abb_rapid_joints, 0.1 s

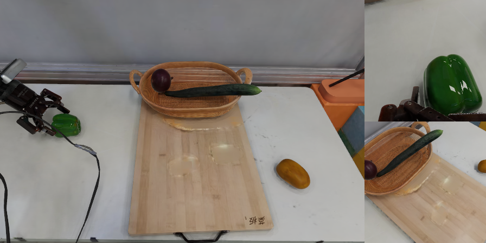R joints -116 -18 291 -68 151 85 85, 442 359 44, 15 -67 -73, -97 -23 1, 92. Camera 97 -188 629, 63 24 -74, 36 -93 1
MoveAbsJ [-116.0,-17.7,291.4,-68.1,151.4,85.1,85.5], vmax, fine, tool0;
g_MoveTo 91.6;

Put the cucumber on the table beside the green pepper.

MoveAbsJ [-111.3,-19.4,291.6,-66.0,151.2,89.5,88.1], vmax, fine, tool0;
g_MoveTo 66.3;
